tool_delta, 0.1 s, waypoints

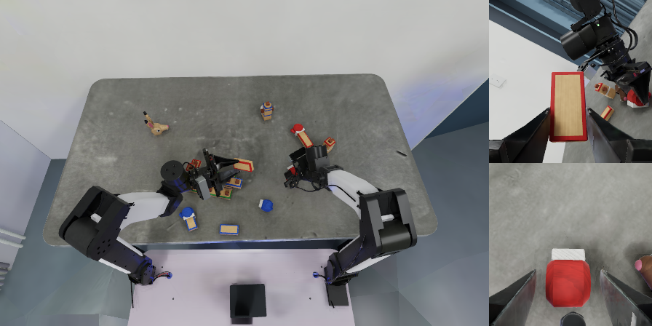R 187 888 443, -29 85 45, 84 0 54, 55. L -21 716 378, 95 -4 30, 17 88 -44, 31. Camera 918, 0 88 48, 100 0 0

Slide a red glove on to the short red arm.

R498499502501500499487 L500500500500500500469
